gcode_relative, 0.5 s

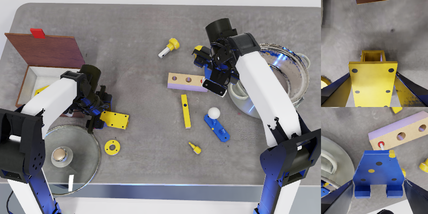R 449 -169 185, 36 -3 -93, 43 89 14, 64. L 342 183 27, -4 -26 -97, 98 -17 0, 52. Camera 2 1 882, 41 0 -91, 1 -100 1

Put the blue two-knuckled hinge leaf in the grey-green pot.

T1 G91 G1 X19.1 Y-54.7 Z-5.8 A-0.4 B3.3 C0.3 S23.2
T2 G91 G1 X0.0 Y0.0 Z0.0 A0.0 B0.0 C0.0 S10.6
